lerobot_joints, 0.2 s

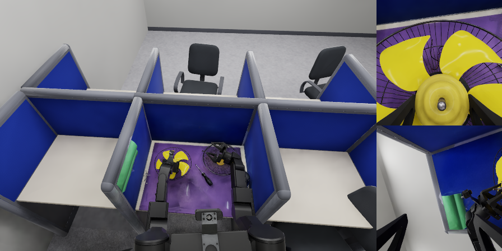R joints -34 2 -5 -63 -108 -20 69, 584 -89 259, 40 89 22, -20 32 -93, 85. L joints 25 -4 -5 76 8 -10 -57, 577 158 108, 67 -18 -72, -26 -97 0, 65. Camera -106 77 1304, 65 -3 -76, -4 -100 0
{"right_j1.pos": -34.4, "right_j2.pos": 2.4, "right_j3.pos": -4.7, "right_j4.pos": -63.3, "right_j5.pos": -107.8, "right_j6.pos": -20.4, "right_j7.pos": 68.6, "right_grip.pos": 85, "left_j1.pos": 25.4, "left_j2.pos": -3.8, "left_j3.pos": -5.1, "left_j4.pos": 75.7, "left_j5.pos": 7.8, "left_j6.pos": -10.5, "left_j7.pos": -57.1, "left_grip.pos": 65}

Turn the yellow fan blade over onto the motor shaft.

{"right_j1.pos": -34.4, "right_j2.pos": 2.4, "right_j3.pos": -4.7, "right_j4.pos": -63.3, "right_j5.pos": -107.8, "right_j6.pos": -20.4, "right_j7.pos": 68.6, "right_grip.pos": 86, "left_j1.pos": 25.2, "left_j2.pos": -3.7, "left_j3.pos": -5.4, "left_j4.pos": 75.0, "left_j5.pos": 7.6, "left_j6.pos": -10.5, "left_j7.pos": -56.5, "left_grip.pos": 24}
